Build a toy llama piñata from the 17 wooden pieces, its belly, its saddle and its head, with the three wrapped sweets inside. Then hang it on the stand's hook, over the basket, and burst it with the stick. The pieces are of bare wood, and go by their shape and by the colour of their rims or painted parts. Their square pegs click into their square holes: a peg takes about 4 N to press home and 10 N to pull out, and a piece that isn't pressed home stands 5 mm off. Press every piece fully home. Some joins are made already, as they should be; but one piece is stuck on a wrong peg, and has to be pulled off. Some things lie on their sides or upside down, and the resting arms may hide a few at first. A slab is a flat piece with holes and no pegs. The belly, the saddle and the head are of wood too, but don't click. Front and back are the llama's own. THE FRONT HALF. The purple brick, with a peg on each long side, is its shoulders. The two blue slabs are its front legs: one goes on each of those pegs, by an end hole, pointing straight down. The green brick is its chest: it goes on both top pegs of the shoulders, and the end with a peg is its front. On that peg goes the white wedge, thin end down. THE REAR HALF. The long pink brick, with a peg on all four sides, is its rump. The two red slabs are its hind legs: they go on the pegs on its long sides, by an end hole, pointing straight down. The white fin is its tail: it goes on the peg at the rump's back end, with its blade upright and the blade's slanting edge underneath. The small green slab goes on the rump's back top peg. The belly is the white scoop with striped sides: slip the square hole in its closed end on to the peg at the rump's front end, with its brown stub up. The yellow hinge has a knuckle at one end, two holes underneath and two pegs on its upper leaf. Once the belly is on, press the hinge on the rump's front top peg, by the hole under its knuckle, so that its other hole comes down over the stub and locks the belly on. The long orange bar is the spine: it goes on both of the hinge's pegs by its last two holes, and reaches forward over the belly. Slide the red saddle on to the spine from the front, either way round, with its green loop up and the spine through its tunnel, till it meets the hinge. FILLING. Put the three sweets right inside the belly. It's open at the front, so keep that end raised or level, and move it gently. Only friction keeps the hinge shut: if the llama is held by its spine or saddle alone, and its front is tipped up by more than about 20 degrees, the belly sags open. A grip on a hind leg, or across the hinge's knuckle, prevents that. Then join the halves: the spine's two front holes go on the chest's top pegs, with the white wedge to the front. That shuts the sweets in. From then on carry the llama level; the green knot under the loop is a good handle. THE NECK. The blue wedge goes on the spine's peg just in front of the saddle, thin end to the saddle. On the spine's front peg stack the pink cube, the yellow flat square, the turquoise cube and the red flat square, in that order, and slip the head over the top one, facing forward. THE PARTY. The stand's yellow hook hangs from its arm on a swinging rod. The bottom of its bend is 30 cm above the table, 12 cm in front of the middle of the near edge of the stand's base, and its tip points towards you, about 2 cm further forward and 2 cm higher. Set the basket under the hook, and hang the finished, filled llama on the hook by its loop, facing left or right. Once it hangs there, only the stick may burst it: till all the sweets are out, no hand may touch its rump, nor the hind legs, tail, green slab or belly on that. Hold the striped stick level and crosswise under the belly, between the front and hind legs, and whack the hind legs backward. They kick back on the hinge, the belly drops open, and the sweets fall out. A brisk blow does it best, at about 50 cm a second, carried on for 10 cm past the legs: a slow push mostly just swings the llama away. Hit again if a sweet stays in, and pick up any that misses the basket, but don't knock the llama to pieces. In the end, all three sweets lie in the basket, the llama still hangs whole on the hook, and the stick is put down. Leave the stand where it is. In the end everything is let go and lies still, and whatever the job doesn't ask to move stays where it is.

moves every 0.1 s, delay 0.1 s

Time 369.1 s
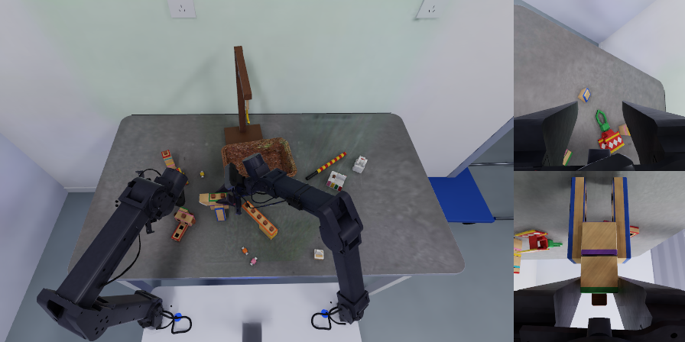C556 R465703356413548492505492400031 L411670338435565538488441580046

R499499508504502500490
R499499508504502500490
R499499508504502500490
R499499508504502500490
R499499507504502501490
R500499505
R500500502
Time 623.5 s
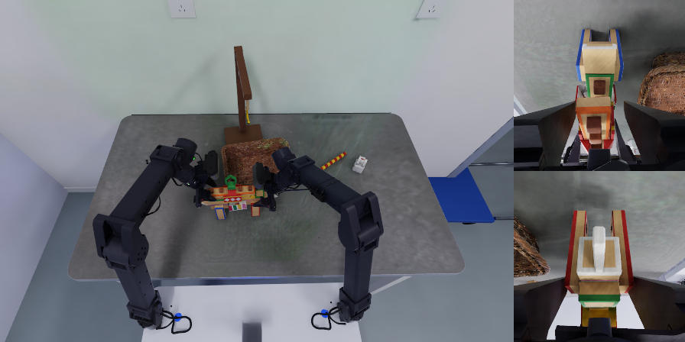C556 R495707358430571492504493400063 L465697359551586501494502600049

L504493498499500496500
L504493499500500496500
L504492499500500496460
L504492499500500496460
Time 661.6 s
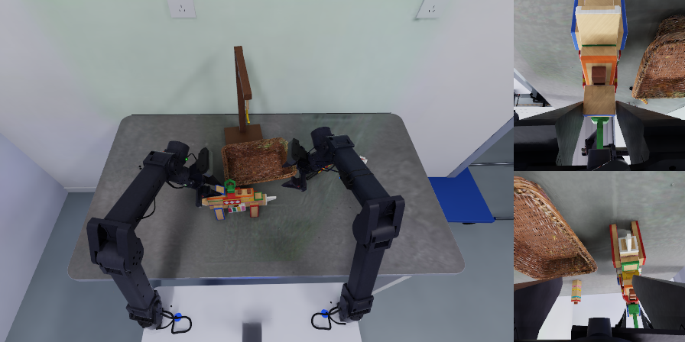C556 R522694373431572505486494401078 L468693360572569504494501600031

hold
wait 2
L499505499499499502490
L498509499498499503490
L496513498497499504490
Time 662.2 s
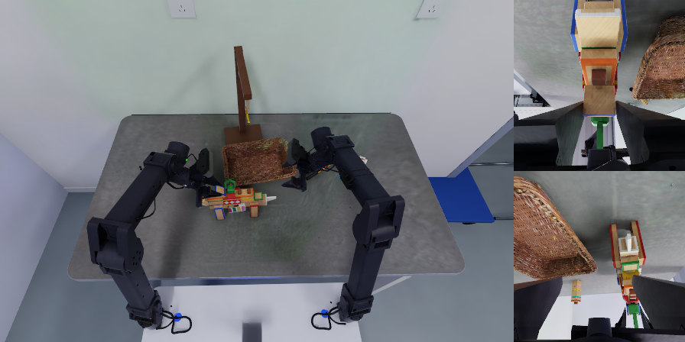C556 R522694373431572505486494401078 L468694360572569504494501600031

L495516498497499505490
L495515498497499505490
L495514498497499504490
L495514498497499504490
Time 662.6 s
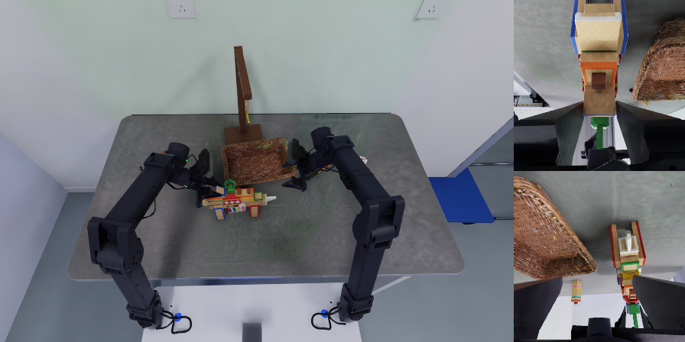C556 R522694373431572505486494401078 L468695360572569504493501600031

L495514498497499505490
L495514498497499505490
L498507499499499503490
L501500500500500501490
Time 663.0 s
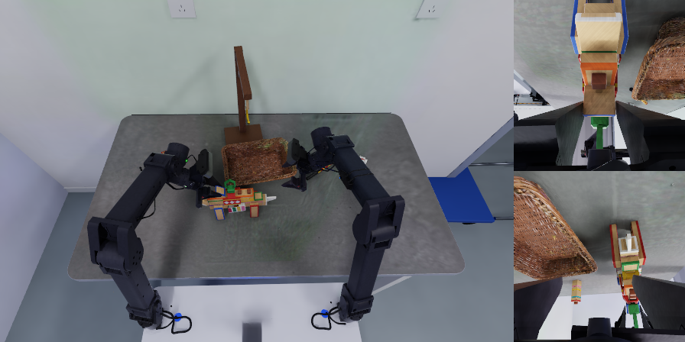C556 R522694373431572505486494401078 L468695360573568504493501600031

hold
hold
L499503500
L499503500
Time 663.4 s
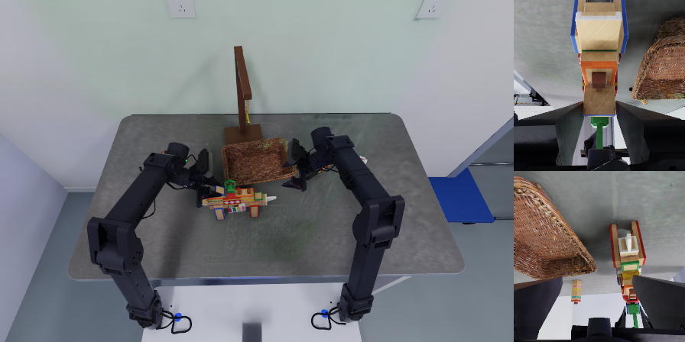C556 R522694373431572505486494401078 L468694360573569504493501600031

L499503500
L499503500
L500503500
L500503500
L499503500
L499503500
L499503500
L499503500
L499503500
L498506499499500502490
L497508498497499503490
L495513497496499504490
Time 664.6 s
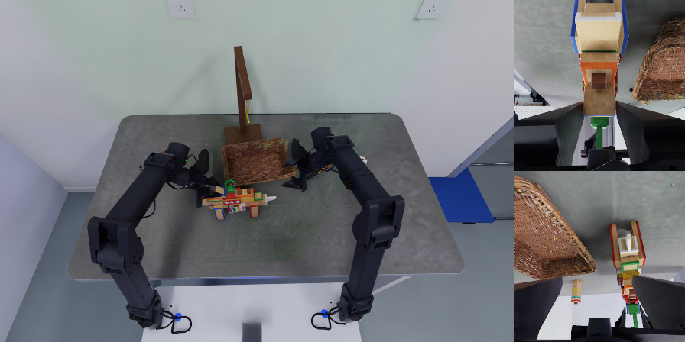C556 R522694373431572505486494401078 L468695360573569504493502600031

L493518497496499506490
L494517497496499506490
L493517497497499506490
L493518497497499506490
L494518497497499506490
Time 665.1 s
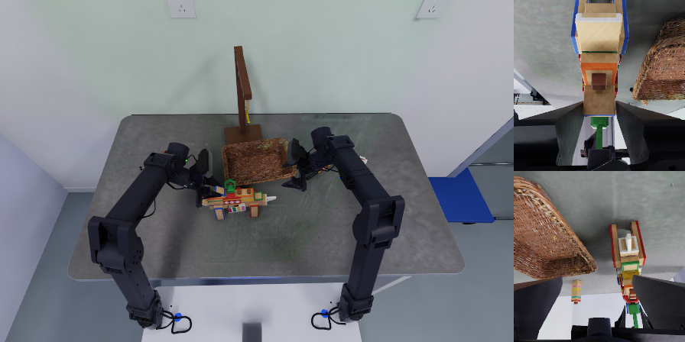C556 R522694373431572505486494401078 L468695360573568504494502600031

L493517497496498507490
L497507499498499504490
L500498500500500500490
hold
hold
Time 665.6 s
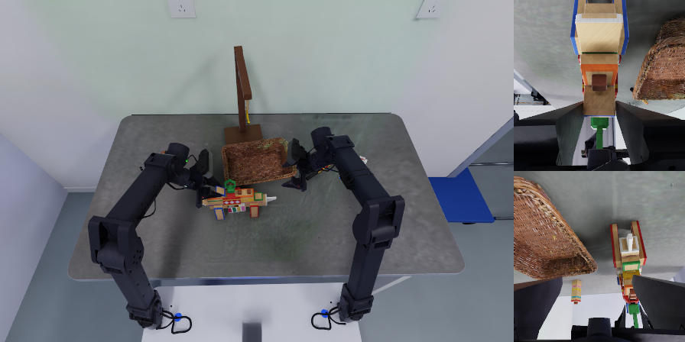C556 R522694373431572505486494401078 L468695360573568504494501600031

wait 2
L500501500500499501516
L500500500500499501516
L500500500500500500513
L501495501
L501494501
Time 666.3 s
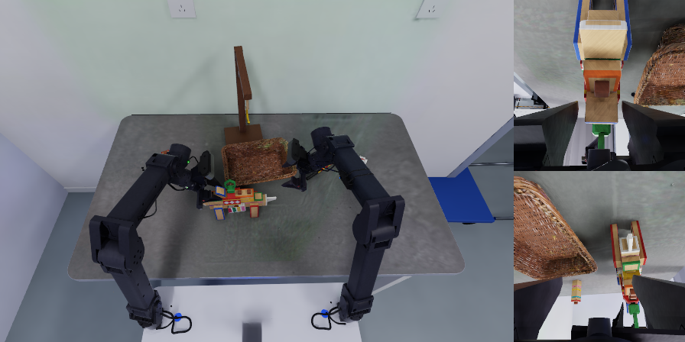C556 R522694373431572505486494401078 L468697359571570503494503600045

L502493501
L502493501
L493485501
L484476501
L478477506500495500500
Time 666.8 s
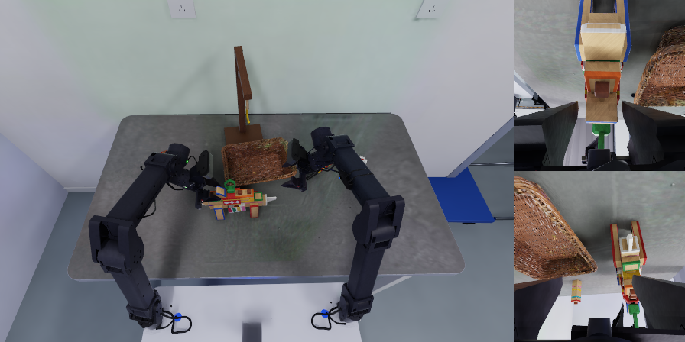C556 R522694373431572505486494401078 L466696359570571503493503600045

L478483509499491503500
L481493513499486506500
L483499517499483507500
L485500521500481506500
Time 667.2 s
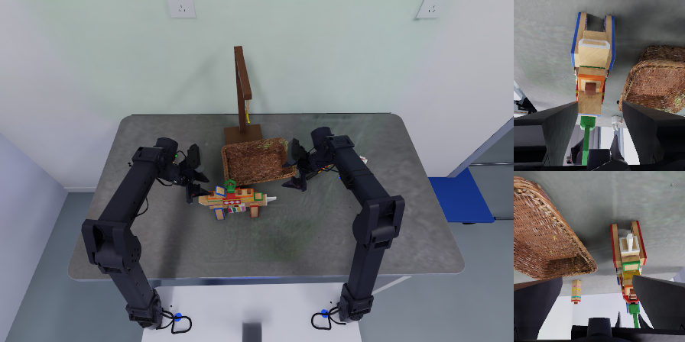C556 R522694373431572505486494401078 L458693362564576509481505598045

L484499522501480505500
L484497522502479504500
L484495522502479504500
L484494523503479503500
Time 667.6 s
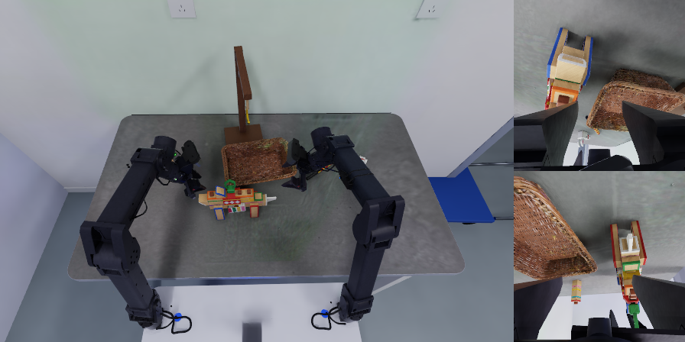C556 R522694373431572505486494401078 L451695369551583522457503590045

L484493523504479502500
L484490523505479501500
L484490522505479501500
L483489522506479500500
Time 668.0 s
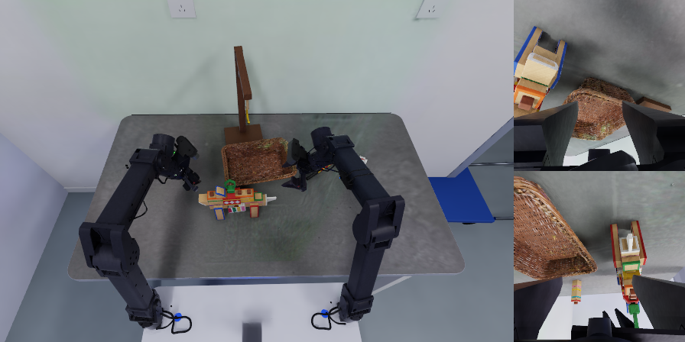C556 R522694373431572505486494401078 L444696375538586534435498576045

L483489522506479499500
L483488522507479499500
L483488522507479498500
L482489521508479498500
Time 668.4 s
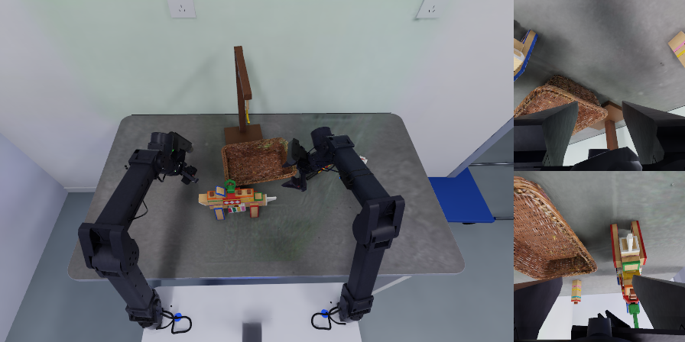C556 R522694373431572505486494401078 L437695381524585546418493557045

L482489521508479497500
L482489521509479497500
L482489522509479496500
L482492522509479496500
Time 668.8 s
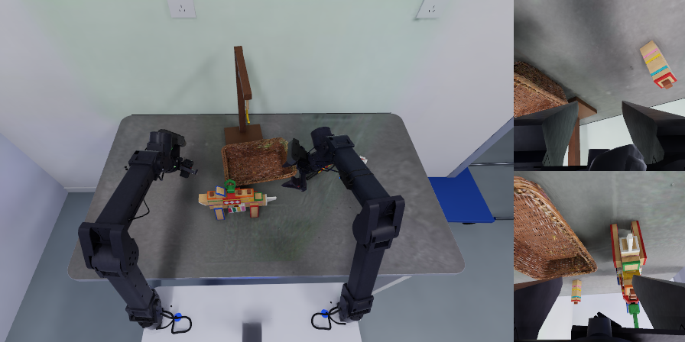C556 R522694373431572505486494401078 L431694386511582556406490534045

L481494522509479496500
L481497522510480495500
L481498522510480495500
L480504524509479495500
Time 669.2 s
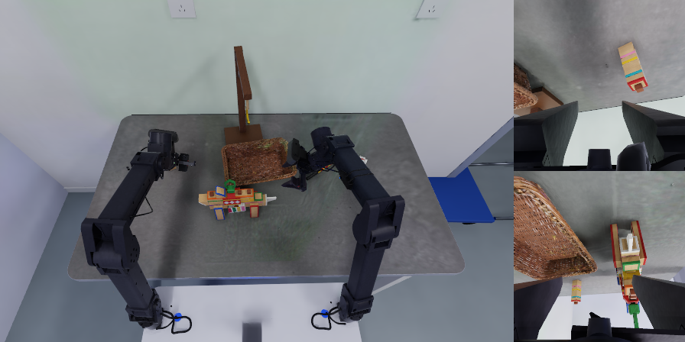C556 R522694373431572505486494401078 L424696391497578563401490508045

L480510524509479495500
L480517523509480495500
L482517521508483495500
L486514518508486495500
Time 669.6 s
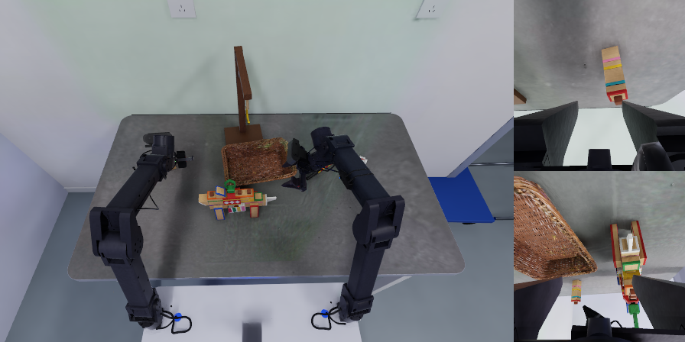C556 R522694373431572505486494401078 L417704397484575564402493483045

L488509516507489496500
L490506515506492497500
L492504513506493498500
L493500512506494498500
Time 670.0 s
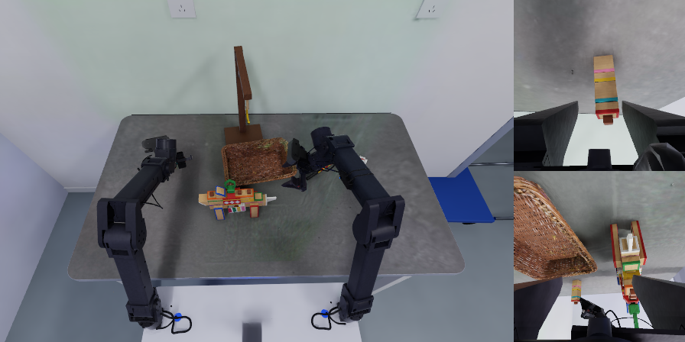C556 R522694373431572505486494401078 L413712400477574564405496470045

L494498511506496498500
L495498510505497498500
L495498510505497499500
L496498509505496499500
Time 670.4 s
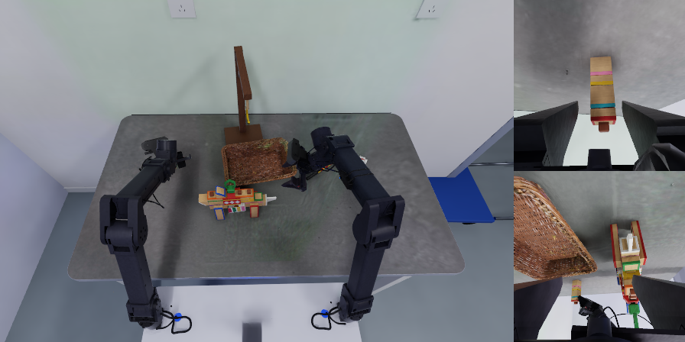C556 R522694373431572505486494401078 L411715402475573564406498466045

L495497509505496499500
L496496509505497498500
L498494508505499498500
L498491507504499499500
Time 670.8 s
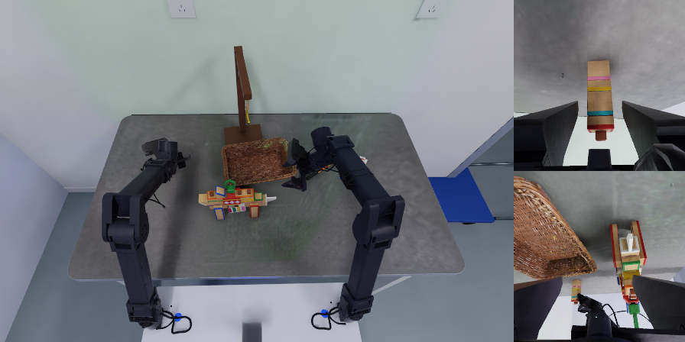C556 R522694373431572505486494401078 L410717403473572564407498463045

L499491507504500499500
L499492506504500499500
L499493505504500499500
L499493505504500499500
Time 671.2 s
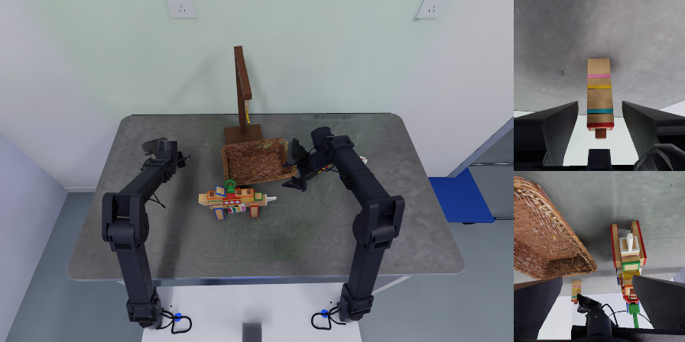C556 R522694373431572505486494401078 L410717403473572564407498462045

L499493505503500499500
L499492506503500499500
L499492505503500499500
L499492505503500499500
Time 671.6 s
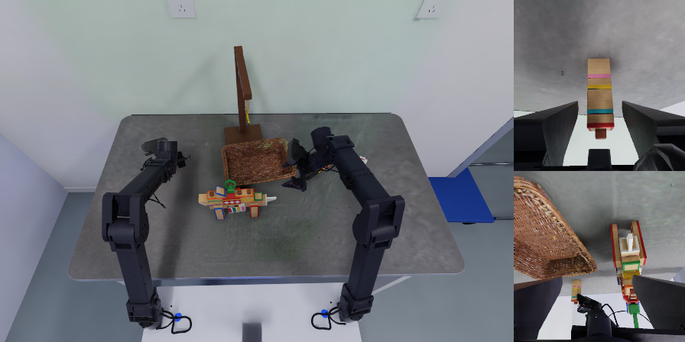C556 R522694373431572505486494401078 L410717403473572564407498462045

L499493505503500499500
L499493505504500499500
L499493505504500499500
L499492505504500499500
L499492505503500499500
L499492505503500499500
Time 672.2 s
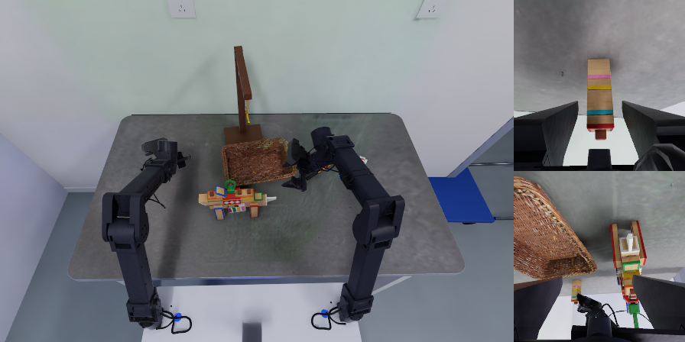C556 R522694373431572505486494401078 L410717403473572564407498462045

L499492505503500499500
L499492506504500499500
L499492505504500499500
L500493505503500499500
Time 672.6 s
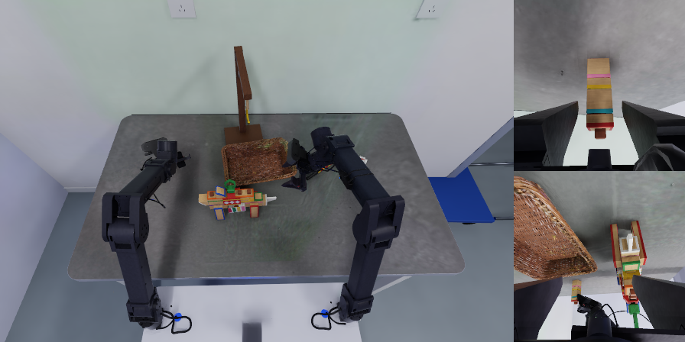C556 R522694373431572505486494401078 L410717404473571564407499462045

L500494504
L500494503
L500495503
L500495503
L500495503
L500495503
L500495503
L500495503
L500496503
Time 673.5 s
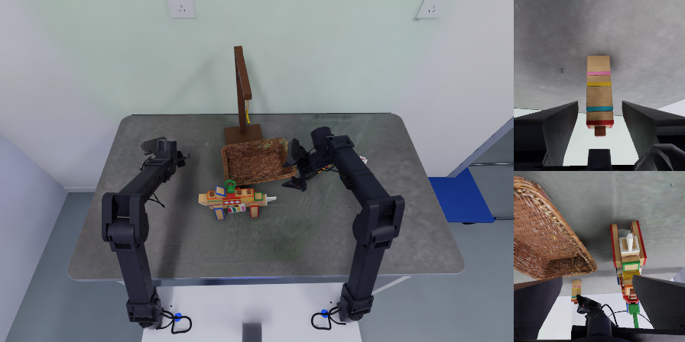C556 R522694373431572505486494401078 L410716404473571565407499462045

L501497502
L501497501
L501498501
L501498501
L501498501
L501498501
L501498501
L501498501
hold
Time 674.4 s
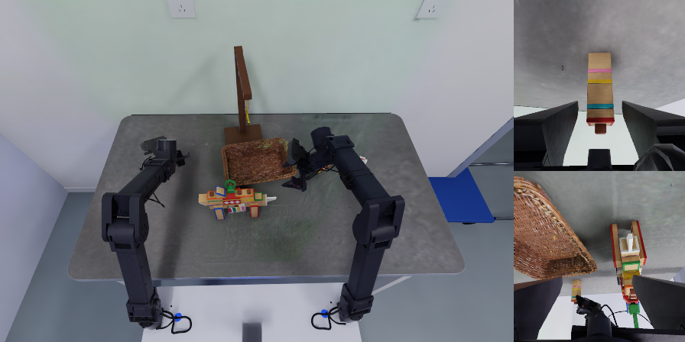C556 R522694373431572505486494401078 L410716405473570566407500462045

hold
L500506502501496500500
L500512503501494500500
L500514503500494500500
L497512503499496500500
L495508505
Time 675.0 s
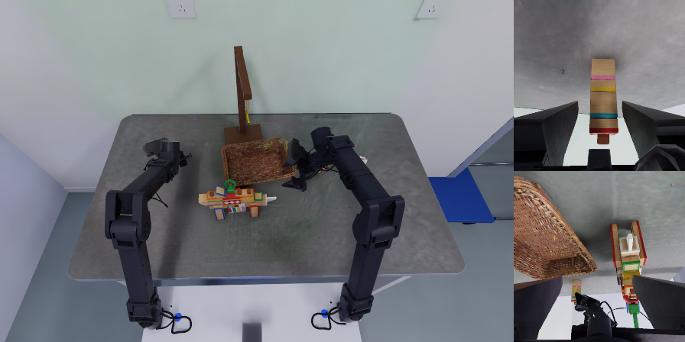C556 R522694373431572505486494401078 L411719406471570565409501458045

L495508505
L494509505
L495508505
L496506504
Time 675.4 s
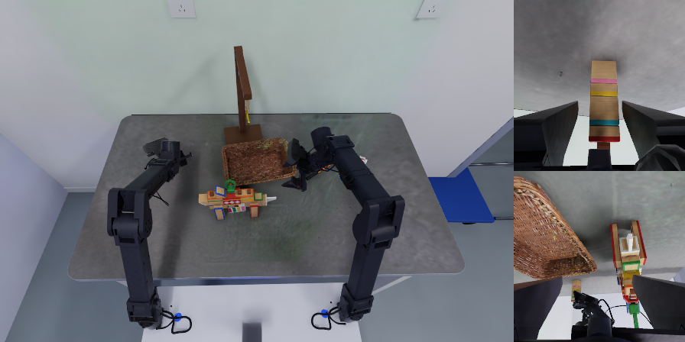C556 R522694373431572505486494401078 L410721407470570565410502457045

L497506503
L496506503
L496505502499499501460
L497504501499500501460
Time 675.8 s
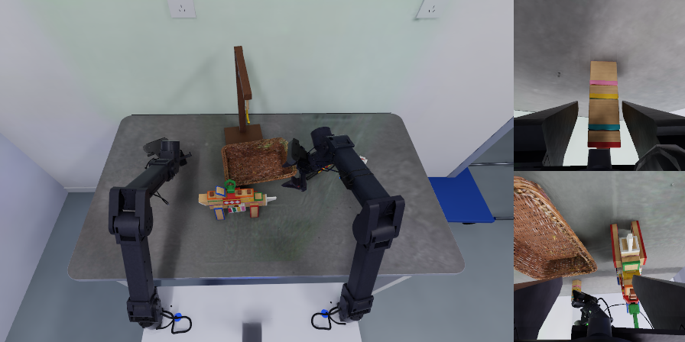C556 R522694373431572505486494401078 L409722409470570565410502456038

L499503500499500501469
L499503499499500501470
L499503499499500501470
L499503499
L499503499
L499503499
L499503499
L499503499
L499503500
L499503500
L499503499
L499503499
L499503499
L499503499
L499503499
L499503499
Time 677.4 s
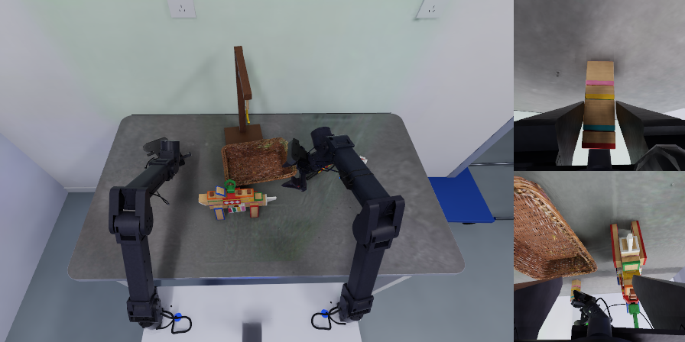C556 R522694373431572505486494401078 L409722409469570565410501456031

L499502499
L499502499
L501489499499501501490
L502476498498502501490
L508471496495508502490
L515468495494515502490
L521476493492519501490
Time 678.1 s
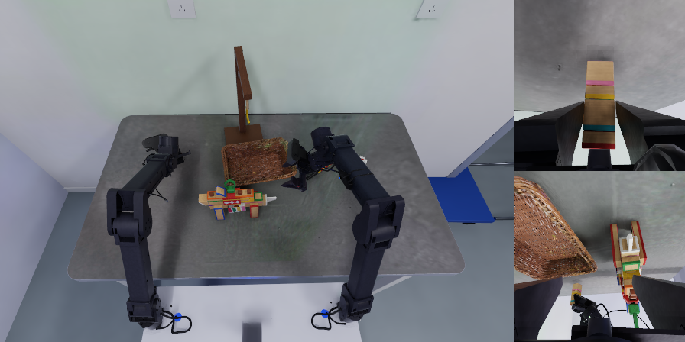C556 R522694373431572505486494401078 L410716408471572563408497462031

L522484491491520501490
L522485489491521501490
L522484488492521501490
L522481488493522501490
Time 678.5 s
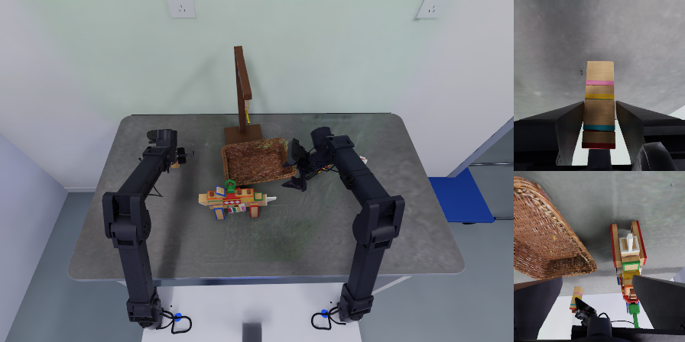C556 R522694373431572505486494401078 L416711406485580559401492486031

L523481487494522501490
L523481484494522500490
L523481483495522500490
L523480482495523499490
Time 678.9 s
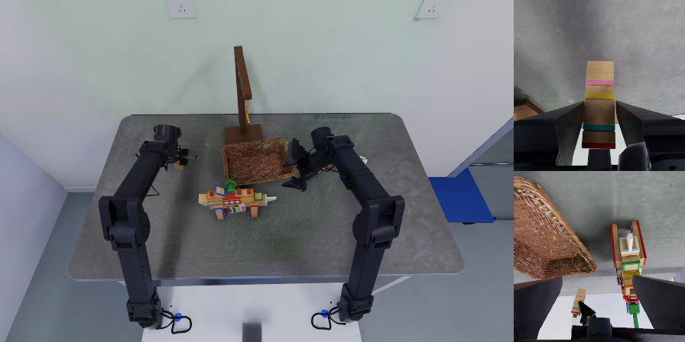C556 R522694373431572505486494401078 L423706401499585553401491513031

L523480481495523498490
L523481479496523498490
L524481478497523497490
L524481477497523496490
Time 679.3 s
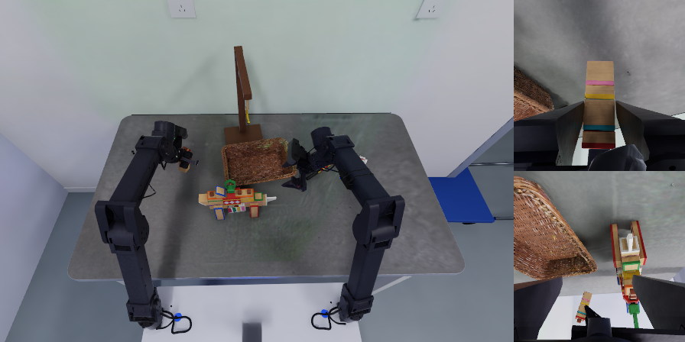C556 R522694373431572505486494401078 L430701395513588545408493539031

L524480476498523496490
L524480474499523496490
L524480474499523495490
L524480473499523493490
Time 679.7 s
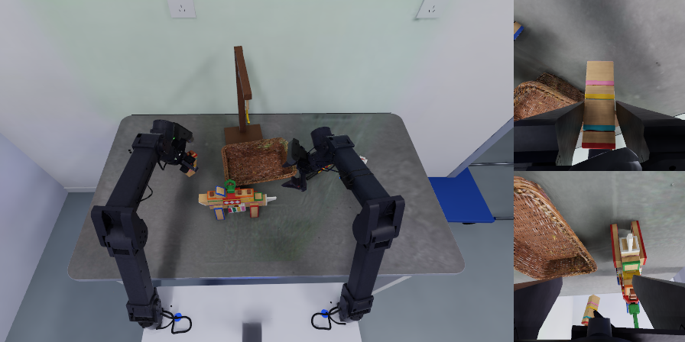C556 R522694373431572505486494401078 L438695388527589537422498563031

L524480472500523493490
L524480471501523492490
L524479471501523491490
L523480471502523491490
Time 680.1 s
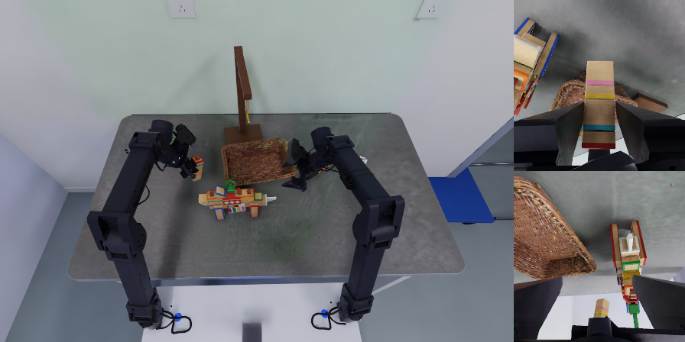C556 R522694373431572505486494401078 L445690380541587527442503581031

L523480470502522490490
L523478469503522489490
L522478469503521489490
L516483478502514491490
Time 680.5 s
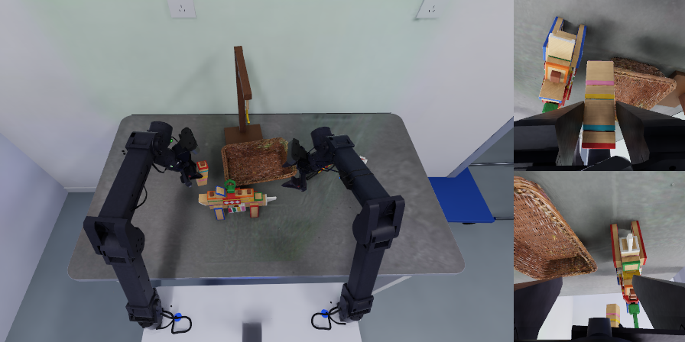C556 R522694373431572505486494401078 L452685371555582517465504594031

L515485480502512491490
L514485480502512491490
L514484480502512491490
L512485483501509492490
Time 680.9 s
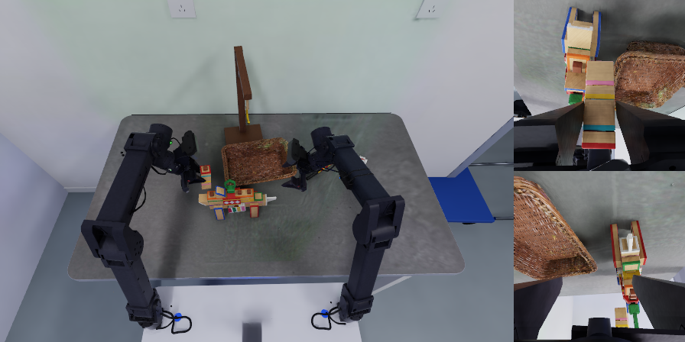C556 R522694373431572505486494401078 L456682366562577511480503598031

L510492485501507493490
L509496487501506493490
L509496489501506493490
L509495491501505493490
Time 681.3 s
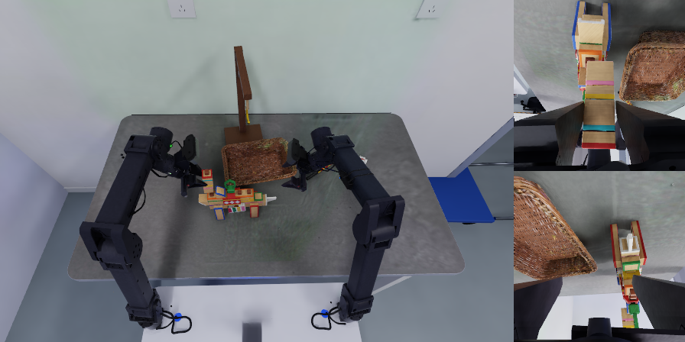C556 R522694373431572505486494401078 L458682362566575507488502599031

L508495490501505493490
L508496490502505494490
L508494492501504494490
L506493495500502495490
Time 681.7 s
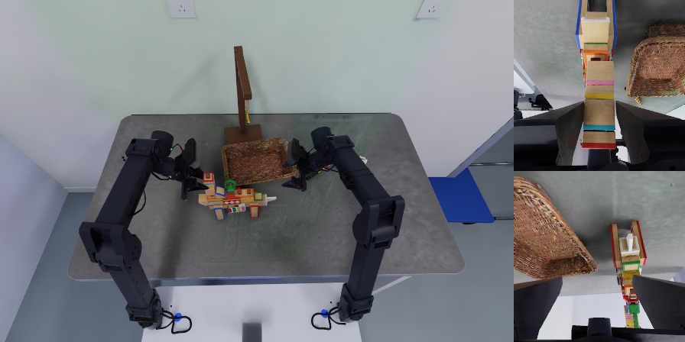C556 R522694373431572505486494401078 L459683360569572504493501600031

L505493495500501496490
L505493495499501496490
L505493495499501496490
L505493495499501496490
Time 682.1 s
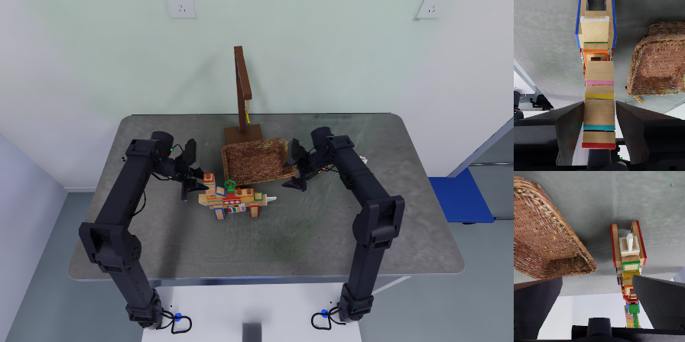C556 R522694373431572505486494401078 L459683360569572505493500600031

L505493495499501496490
L505493495499501496490
L505493495499501496490
L505493496499501496490
L505494496499501496490
L504495497500500497490
L504495498
L503495499
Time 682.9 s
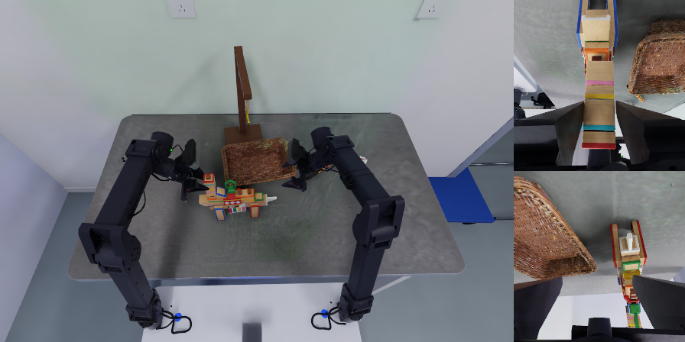C556 R522694373431572505486494401078 L459683359570571504494501600031

L503496499
L503496499
L503496499
L503496499
L503496499
L503496499
L503496499
L502497500
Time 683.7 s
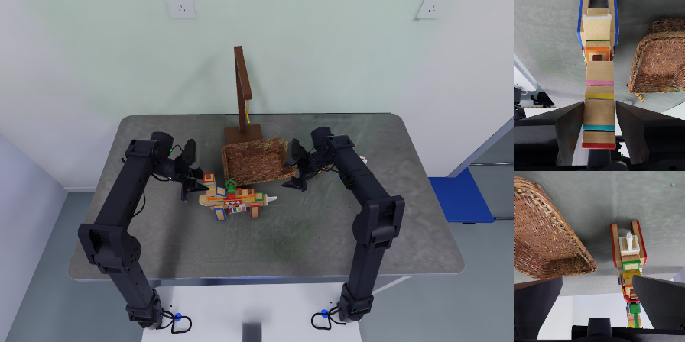C556 R522694373431572505486494401078 L460682359571571504493501600031

L502498500
hold
hold
L499500499500500499490
L497502497499500498490
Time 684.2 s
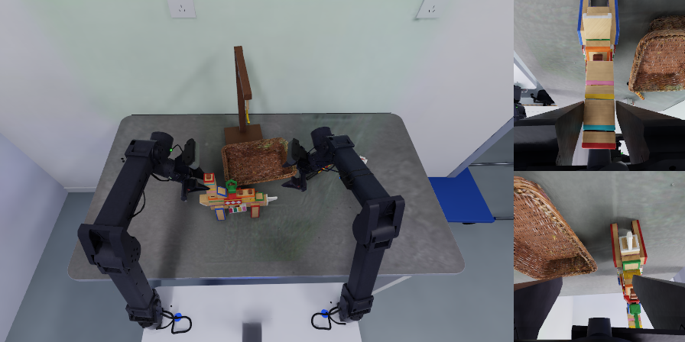C556 R522694373431572505486494401078 L460682359571570504493501600031

L497502497
L498501499
hold
hold
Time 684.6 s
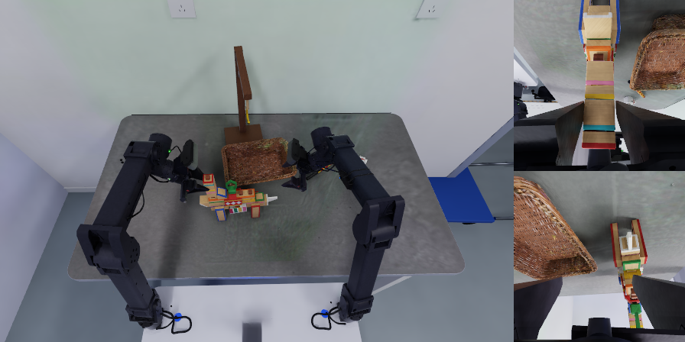C556 R522694373431572505486494401078 L460682358573568504493502600031

hold
hold
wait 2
L500501499500499501490
L501501497499498501490
